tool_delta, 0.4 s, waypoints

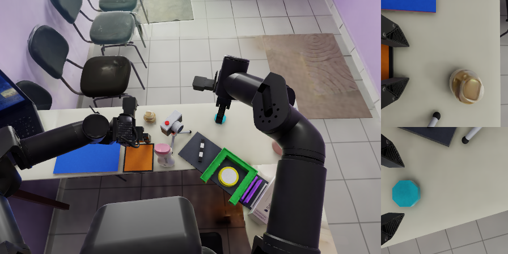R 132 866 493, 0 100 0, 28 0 96, 71. L -216 907 388, 0 97 24, 100 -1 3, 50. Camera 919, 0 89 45, 100 0 0

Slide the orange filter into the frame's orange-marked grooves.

R500500500500500500501 L490498498500500498499
